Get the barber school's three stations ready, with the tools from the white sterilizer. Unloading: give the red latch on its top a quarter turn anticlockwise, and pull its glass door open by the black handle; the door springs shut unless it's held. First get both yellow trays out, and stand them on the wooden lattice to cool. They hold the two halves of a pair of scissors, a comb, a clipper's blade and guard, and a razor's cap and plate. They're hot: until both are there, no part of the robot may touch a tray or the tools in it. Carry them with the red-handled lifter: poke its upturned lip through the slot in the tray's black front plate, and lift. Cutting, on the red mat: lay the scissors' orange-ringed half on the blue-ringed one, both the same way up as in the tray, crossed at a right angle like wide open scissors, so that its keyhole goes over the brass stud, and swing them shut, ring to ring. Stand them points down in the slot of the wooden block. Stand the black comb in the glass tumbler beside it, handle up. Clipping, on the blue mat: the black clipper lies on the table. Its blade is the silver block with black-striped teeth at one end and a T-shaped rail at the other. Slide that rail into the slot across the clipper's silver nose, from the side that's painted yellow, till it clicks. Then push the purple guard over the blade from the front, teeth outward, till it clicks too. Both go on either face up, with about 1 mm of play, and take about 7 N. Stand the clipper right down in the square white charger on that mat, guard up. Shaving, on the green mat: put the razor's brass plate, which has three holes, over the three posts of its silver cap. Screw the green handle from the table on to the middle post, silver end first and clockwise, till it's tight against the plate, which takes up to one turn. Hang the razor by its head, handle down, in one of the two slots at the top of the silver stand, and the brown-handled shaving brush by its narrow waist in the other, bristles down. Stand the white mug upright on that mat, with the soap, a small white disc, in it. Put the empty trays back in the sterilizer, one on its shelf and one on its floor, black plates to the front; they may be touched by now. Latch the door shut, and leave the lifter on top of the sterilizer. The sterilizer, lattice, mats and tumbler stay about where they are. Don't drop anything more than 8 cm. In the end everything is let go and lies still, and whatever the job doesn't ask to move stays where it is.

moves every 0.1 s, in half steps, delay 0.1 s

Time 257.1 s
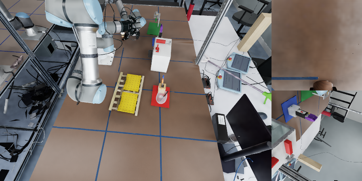C555 R508644510581523553495411546033 L465746612430571505493500400034

L500484500500500500466
L500470500
L508452499514492495490
L514438501527484489490
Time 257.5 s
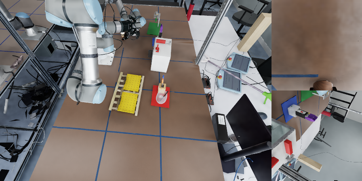C555 R508644510581523553495411546033 L464744612430571505493500400034

L526450502550470479490
L536464501569458469490
L546480500586446458490
L552492501598436449490
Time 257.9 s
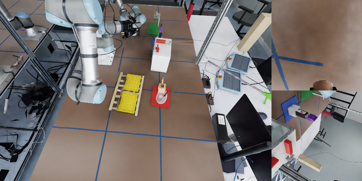C555 R508644510581523553495411546033 L468738613435575513507522403034

L554500501601428440490
L556502501602424434490
L558502500599422426490
L558502500595420421490
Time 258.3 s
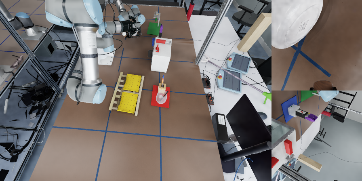C555 R508644510581523553495411546033 L473738613447580527538551423034

L560502500590420413490
L560504500586420407490
L558504500577420404490
L558504500569424401490
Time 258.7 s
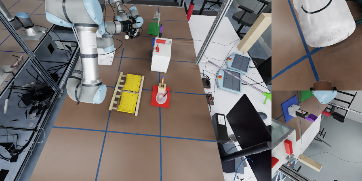C555 R508644510581523553495411546033 L480739613463582544576554463034

L550504499558432408490
L546504500548442415490
L536502499536454432490
L528502497527464445490
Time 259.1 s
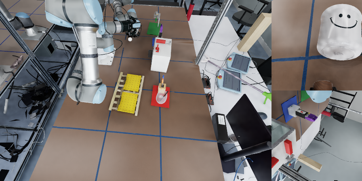C555 R508644510581523553495411546033 L487740614482579559598521503034

L520500498518474460490
L514500497513482473490
L510500497510488481490
L508502497507490485490
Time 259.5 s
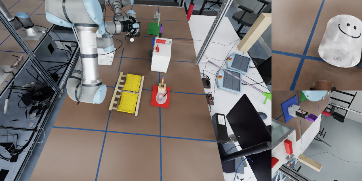C555 R508644510581523553495411546033 L490740614487577563599505514034

L506508497505494491490
L504516498503496494490
L502526498
L502534496
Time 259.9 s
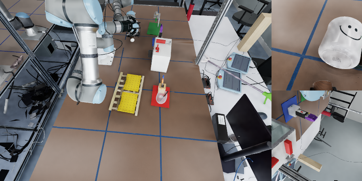C555 R508644510581523553495411546033 L490740614489576564599500517034

L500534496
L500530496
L500524496
L500520496
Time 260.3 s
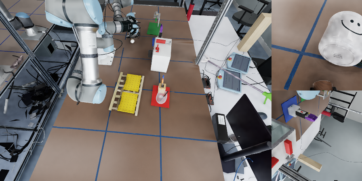C555 R508644510581523553495411546033 L490744614489575565599500517034

L500514496
L500510498
L500506498
L500504498
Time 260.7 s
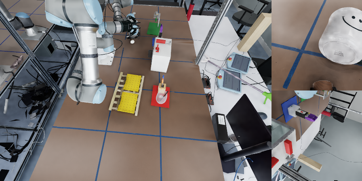C555 R508644510581523553495411546033 L490746614489575565599500517034

L500502498
hold
L500502498500500500518
L500502498500500500518
L500502498500500500518
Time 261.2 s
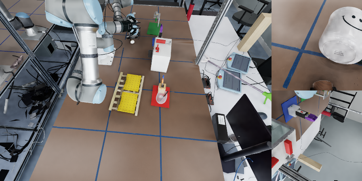C555 R508644510581523553495411546033 L490746614489576565599500517034

L500502498500500500518
L503488488500500500512
L504478480
L508450459498500500500
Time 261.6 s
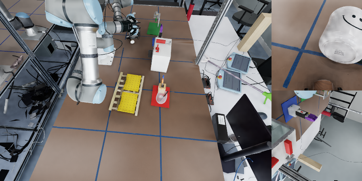C555 R508644510581523553495411546033 L490746614489575565599500517052

L511426443494500499500
L510424453478500496500
L507430467463500493500
L501442494441500490500
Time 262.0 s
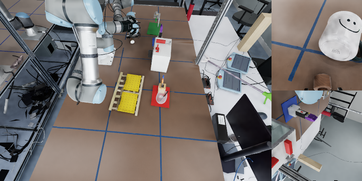C555 R508644510581523553495411546033 L491738608490579561599500517052

L500452516424500487500
L495456531410500484500
L494456539402500483500
L492454541402500483500
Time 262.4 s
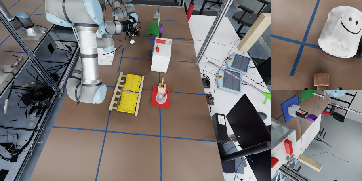C555 R508644510581523553495411546033 L491734609494592538599499517052

L492452541404500483500
L491454537412500486500
L491456535420500487500
L493462529435500488500
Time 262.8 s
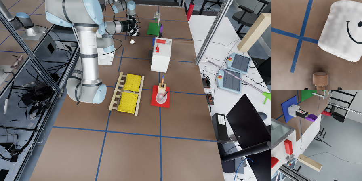C555 R508644510581523553495411546033 L491730614501600499598499517052

L493468527447500491500
L496476522459500494500
L498482518469500495500
L499488512480500496500
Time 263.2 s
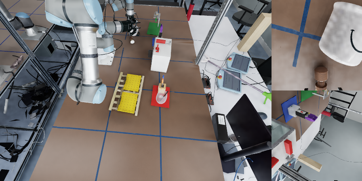C555 R508644510581523553495411546033 L490726616505597475599500517052

L499492510486500497500
L501496506492500499500
L500498504
hold
